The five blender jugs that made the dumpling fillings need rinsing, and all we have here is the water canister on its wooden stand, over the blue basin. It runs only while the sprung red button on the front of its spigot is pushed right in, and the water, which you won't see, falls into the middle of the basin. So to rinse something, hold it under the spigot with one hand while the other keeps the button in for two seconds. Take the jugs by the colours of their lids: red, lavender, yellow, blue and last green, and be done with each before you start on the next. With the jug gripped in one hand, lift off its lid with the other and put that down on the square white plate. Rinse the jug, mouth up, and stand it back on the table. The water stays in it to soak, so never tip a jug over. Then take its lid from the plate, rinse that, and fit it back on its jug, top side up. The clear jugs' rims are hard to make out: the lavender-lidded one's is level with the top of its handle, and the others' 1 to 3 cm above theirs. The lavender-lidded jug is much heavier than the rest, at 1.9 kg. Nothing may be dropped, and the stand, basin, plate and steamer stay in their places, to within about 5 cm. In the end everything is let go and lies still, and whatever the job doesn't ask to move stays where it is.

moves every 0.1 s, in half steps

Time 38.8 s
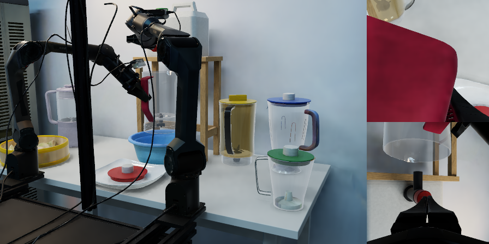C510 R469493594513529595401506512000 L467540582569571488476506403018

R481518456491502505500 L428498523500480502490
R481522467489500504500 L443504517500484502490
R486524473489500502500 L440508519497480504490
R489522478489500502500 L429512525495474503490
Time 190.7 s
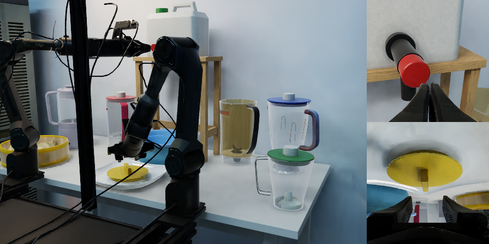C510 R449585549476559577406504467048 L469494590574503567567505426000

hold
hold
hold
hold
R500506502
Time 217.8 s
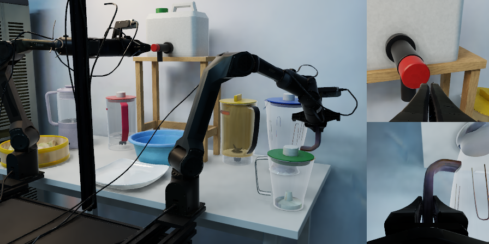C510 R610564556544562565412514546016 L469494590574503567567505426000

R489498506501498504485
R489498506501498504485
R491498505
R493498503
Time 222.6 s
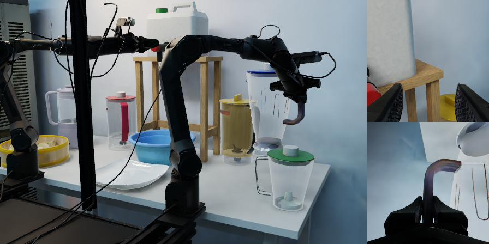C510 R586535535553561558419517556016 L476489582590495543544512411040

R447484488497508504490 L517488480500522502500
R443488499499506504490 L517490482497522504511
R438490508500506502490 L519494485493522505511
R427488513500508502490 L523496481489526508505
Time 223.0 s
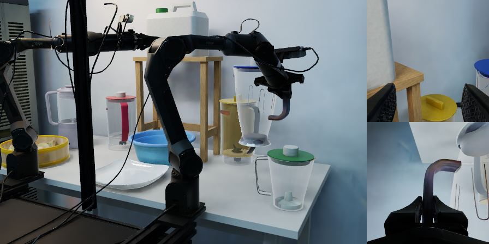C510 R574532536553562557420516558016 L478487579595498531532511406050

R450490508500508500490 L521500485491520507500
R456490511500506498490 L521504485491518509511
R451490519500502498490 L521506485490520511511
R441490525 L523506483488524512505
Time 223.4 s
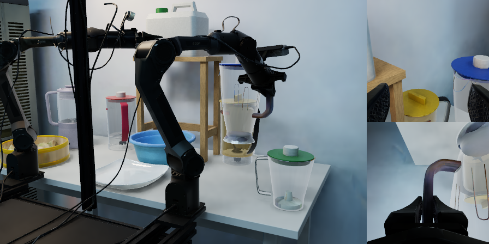C510 R563531539552564557420515558016 L481487576598504521520508402060

R460490520 L518506489490518511500
R458490520503500496490 L516508486490516515511
R454492523503496494490 L516510486491516519511
R443492529501494492490 L516512486493518521506
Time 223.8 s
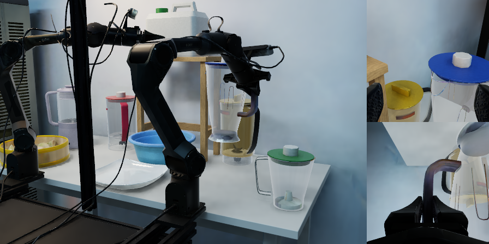C510 R552531543550564558418514555016 L484488573599512510510504401071

R464490523501496492490 L513512492495514517500
R464488523503496492490 L511514492497512520500
R457488526503492492490 L510514489498510524500
R448488532503490492490 L510516489500510526500
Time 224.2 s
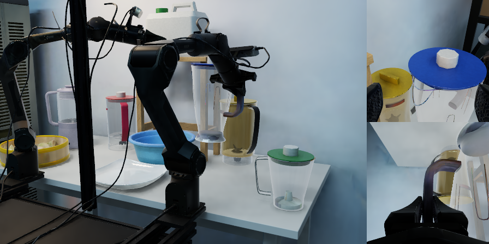C510 R541532546546565561415513551016 L485490570597523503502504400071

R440490535505488493490 L507518493500508526500
R438490535505486493490 L505520493502506527500
R446488532506486491490 L505518495500504524500
R446486532506486491490 L504516499501502520500
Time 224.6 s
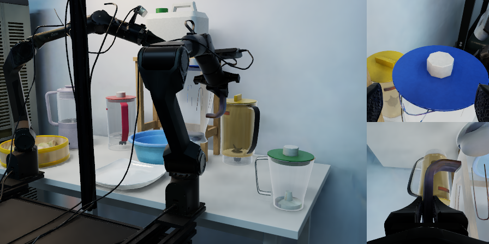C510 R528533550539566564410512543016 L485492569593536500498505400071

R448486532506486489490 L505516497499500518500
R455486531508488489490 L503514496500500514500
R472484526508492489490 L503510496500500510500
R480482525508494489490 L503508496500500510500
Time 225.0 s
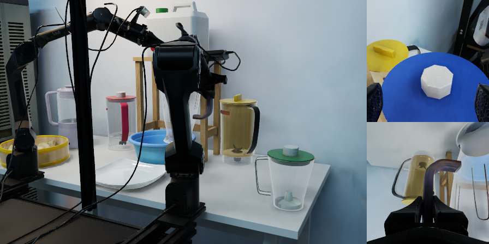C510 R518534553535566566408512537016 L485494569590543500498505400071

R484482524508494489490 L505508497500500510500
R486482524508494489490 L504508499500500510500
R488482524508494489490 L504508499499500508500
R492482523508494489490 L504506499499498506500
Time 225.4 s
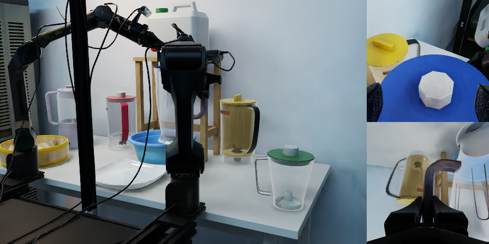C510 R514534554533566567407512534016 L485495568588547500497506400071

R499484522508496489490 L504504499
R499484522508496489490 L504504499499498506500
R496484524508496489490 L502506500501500508500
R494484523508496489490 L502508498501500508500
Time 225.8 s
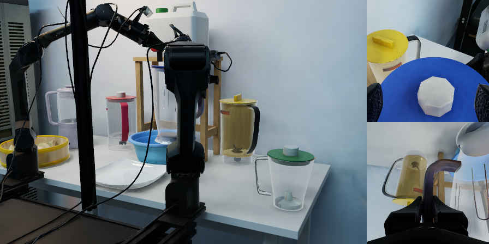C510 R511535554532566568406511533016 L485496568587550501498506400071

R501484522508496489490 L502508498499500506500
R507484521506498489490 L502504500
R511484522506498487490
R511484522506498487490
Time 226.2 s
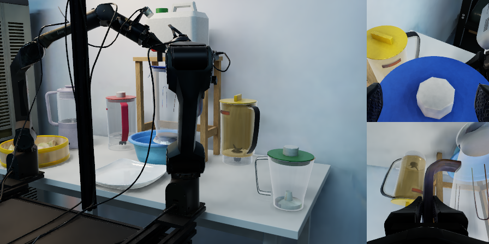C510 R510535554532566568406511533016 L485497568586552501497506400071

R511482522508498489490
R511484522508498489490
R509484522507496491490
R503484517507496493490
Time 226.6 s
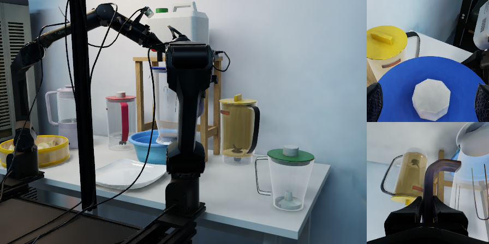C510 R511534556533564569406514532016 L485497568586552501497506400071

R500486510505498497490
R501490504
R502494502
hold
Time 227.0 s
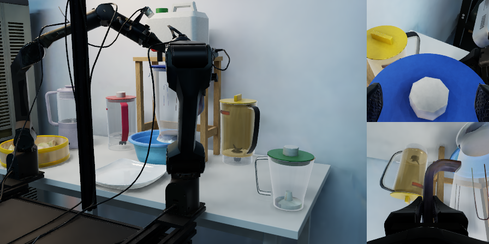C510 R512533557534562571406515532016 L485497568586552501497505400071

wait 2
L504506499
L506512499
L514526498
L520538499
L527542498
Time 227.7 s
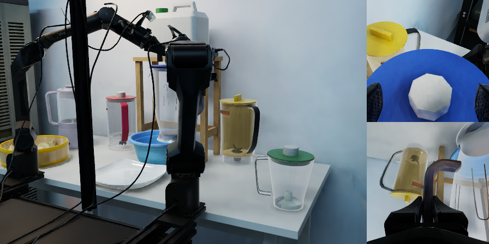C510 R512533557534562571406515531016 L487501568585553501498505400071

L529542496502500498500
L527532496
L523524496
L514512498503500496492
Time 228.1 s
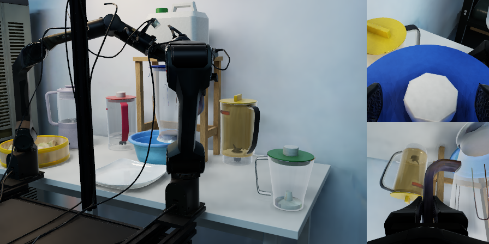C510 R512533557534562571406515531016 L490506568585553501498505400069

L509506497503502496492
L504502499
L502502498
L502502498
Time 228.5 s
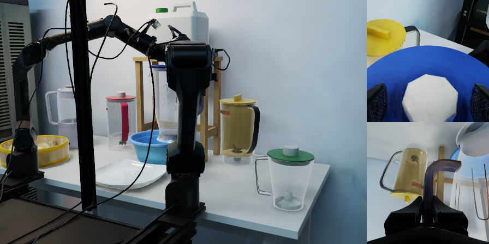C510 R512533557534562571406515531016 L491506568585552501497506400064

L502502498
L502500498500500498490
L502500498500500500490
L500498498500500500494
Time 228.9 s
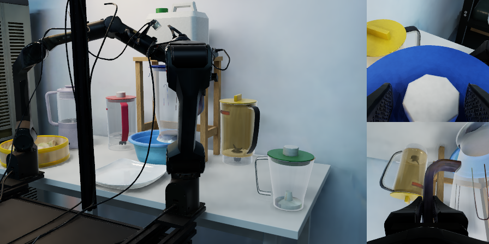C510 R512533557534562571406515531016 L491506568586552501498506400054

hold
hold
hold
L500500500500500500460
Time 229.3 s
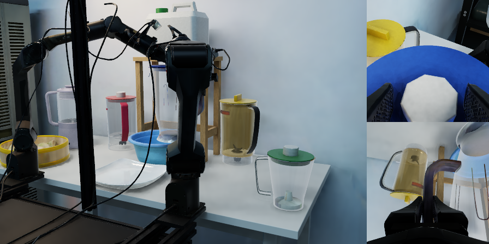C510 R512533557534562571406515531016 L491506568586552501497506400047

L500498500500500500460
L500500502500500500460
L500500500500500500460
L500500500500500500460
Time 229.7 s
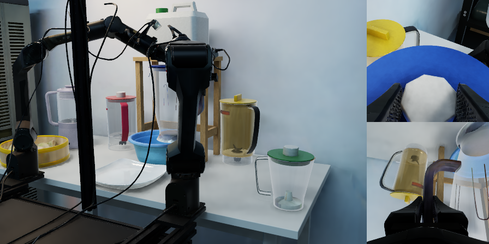C510 R512533557534562571406515531016 L491506568586552501497506400040

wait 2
L500488500
L500478500
L498466500
L496456501
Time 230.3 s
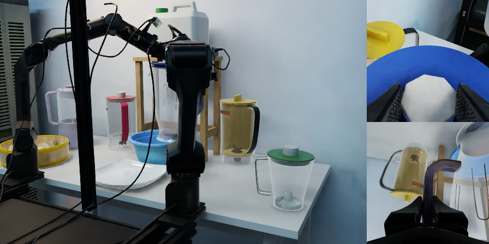C510 R512532557534562571406515532016 L492504568585552500497506400040

R500504498 L488450498
R500504498 L480450497500496498490
L467456489
L458460481
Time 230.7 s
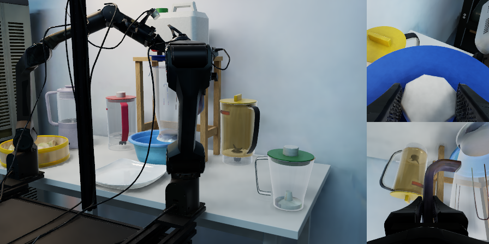C510 R512532557534562571406515532016 L489498567585553501498505400040

L445460463500502500490
L435456447500506498490
L439462450500506498490
L442478444502510498490
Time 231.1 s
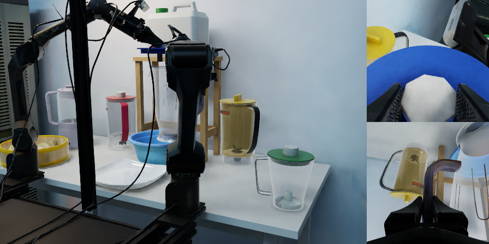C510 R512532557534562571406515532016 L481492559585552498495505400040

L443492438502512500490
L442498432502516502490
L457496451500512500490
L461506449500514502490
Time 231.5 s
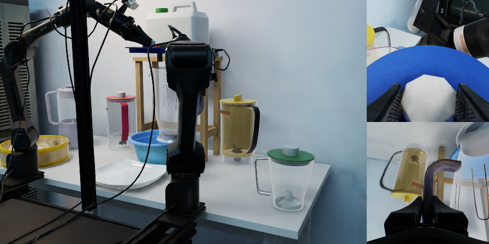C510 R512533557534562571406515531016 L474492548584553492487505401040

L462518443497516504490
L460528431497520506490
L468516448498516502490
L479522450496516497490
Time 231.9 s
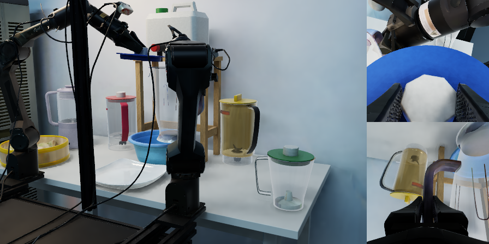C510 R512533557534562571406515531016 L469498539580558483477503403040

L488534447495518495490
L494546438494522497490
L496556447499520494490
L499560457504518488490
